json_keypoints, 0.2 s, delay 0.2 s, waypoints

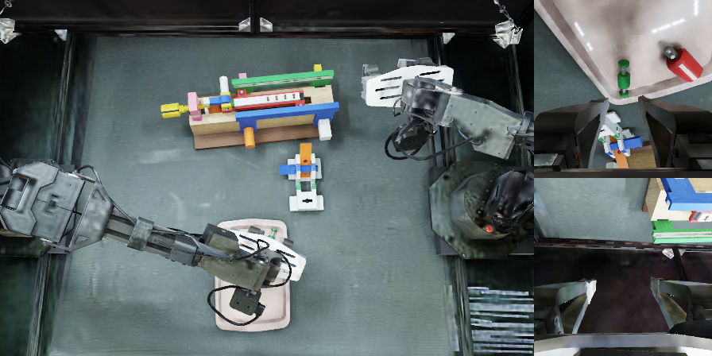R 230 -239 217, 65 20 -74, -19 98 9, 60. L -62 -38 49, 33 -12 -93, 35 93 1, 31. Camera -180 -17 993, 25 -1 -97, 1 -100 1
{"right": {"points": [152.0, -262.7, 305.6, 237.3, -278.5, 213.4, 222.1, -200.0, 220.9]}, "left": {"points": [-102.7, -23.8, 161.1, -53.4, -14.1, 49.1, -71.6, -61.9, 48.7]}}

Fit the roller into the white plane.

{"right": {"points": [164.4, -228.2, 335.1, 222.5, -256.1, 226.0, 227.8, -176.1, 238.6]}, "left": {"points": [-108.0, -19.2, 168.6, -60.9, -9.7, 55.6, -79.0, -58.6, 56.0]}}
